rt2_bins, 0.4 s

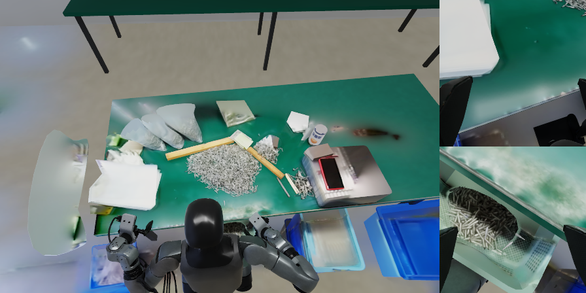R 137 -178 49, 55 42 -72, 60 -80 -1, 80. L 153 286 183, 76 -29 -58, -32 -95 5, 82. Camera -132 -34 1167, 53 -2 -85, -6 -100 -2

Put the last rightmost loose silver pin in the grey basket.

0 128 128 128 128 128 128 4 128 128 128 128 128 128 0
